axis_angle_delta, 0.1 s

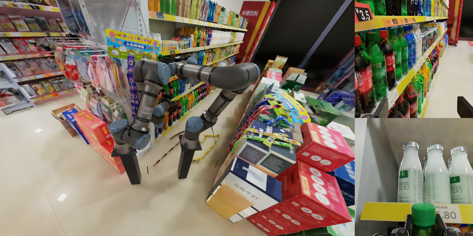R 490 -32 1114, 61 71 36, 76 -65 1, 33. L 397 -126 763, 89 -41 -21, -42 -91 1, 88. Camera -576 3 1346, 75 -17 -63, -14 -99 9

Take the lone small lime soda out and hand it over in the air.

right position: -1.2 -2.0 -0.5; rotation: -0.73 0.68 -0.08 6.0; gripper: 0.0
left position: 0.0 0.0 0.0
